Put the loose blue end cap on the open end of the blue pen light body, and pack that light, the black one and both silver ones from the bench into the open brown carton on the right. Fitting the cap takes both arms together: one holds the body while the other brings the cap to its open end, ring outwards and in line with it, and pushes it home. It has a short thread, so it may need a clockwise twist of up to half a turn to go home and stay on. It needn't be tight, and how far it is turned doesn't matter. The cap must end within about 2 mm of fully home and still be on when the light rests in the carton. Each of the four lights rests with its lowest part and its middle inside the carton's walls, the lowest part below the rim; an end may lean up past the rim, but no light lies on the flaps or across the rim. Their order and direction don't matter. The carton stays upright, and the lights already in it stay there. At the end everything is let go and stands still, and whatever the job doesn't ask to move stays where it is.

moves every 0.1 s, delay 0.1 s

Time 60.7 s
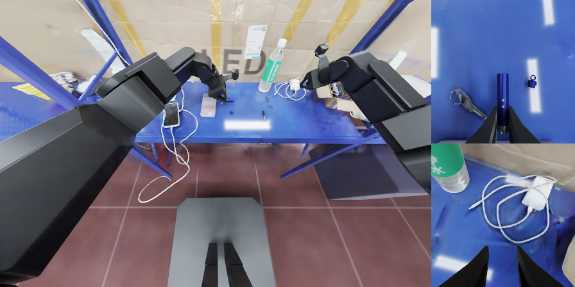C560 R597587377491579561595489529029e628554274 L513602369552586497495500400011e446545313

R463505490499487502500 L496488505505504498490
R463505491499487501500 L495488506505503499490
R460505490498487502500 L494489505505503499490
R461504490498487502500 L494489505505503499490
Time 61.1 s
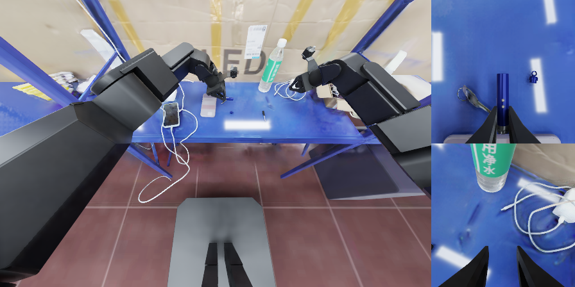C560 R584588374479579557589490545029e627556275 L511600370553585499492504400011e444543314

R463503491499487502500 L495488505505503498490
R463502492499487502500e490509507 L494488506506504498490
R462502492499487502500e488509508 L493488505505504498490e492486502
R463500494500488503500 L493488505505503499490e492485502
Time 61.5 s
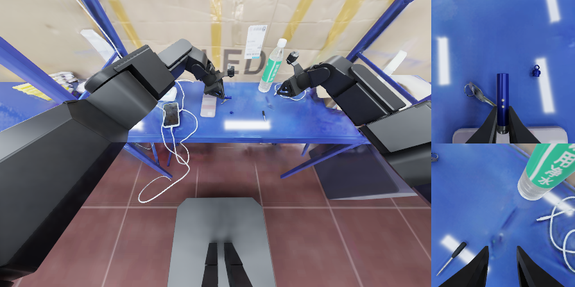C560 R567590370466580550577493564029e623558278 L509599371555584501487510401011e442541314

R467503493499488502500 L492488506505504500490
R466504492499487502500 L493489505505504499490
R470503495499489501500 L494490505504503499490
R471504496499491501500 L493490504505503499490
